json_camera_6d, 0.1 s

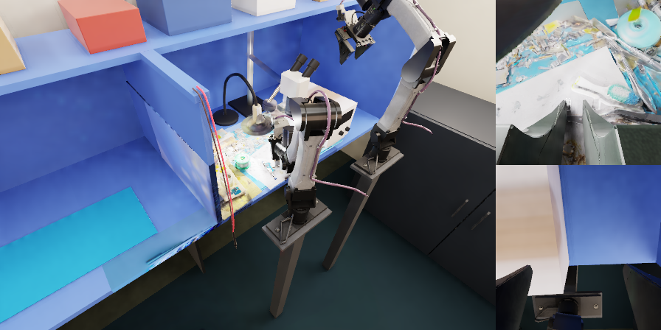R 394 -420 1012, -30 34 89, 81 -41 43, 87. L 104 -67 1059, -27 -39 88, 95 -24 19, 15. Camera 713, 0 -72 -70
{"right": {"position": [0.394, -0.420, 1.012], "rotation": [-0.508, -0.849, 0.149, 0.807, -0.408, 0.427], "gripper": 0.087}, "left": {"position": [0.104, -0.067, 1.059], "rotation": [-0.142, -0.889, -0.435, 0.951, -0.245, 0.190], "gripper": 0.015}}

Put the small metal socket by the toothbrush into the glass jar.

{"right": {"position": [0.394, -0.420, 1.012], "rotation": [-0.507, -0.849, 0.148, 0.807, -0.407, 0.427], "gripper": 0.087}, "left": {"position": [0.101, -0.061, 1.060], "rotation": [-0.140, -0.899, -0.416, 0.949, -0.241, 0.202], "gripper": 0.016}}
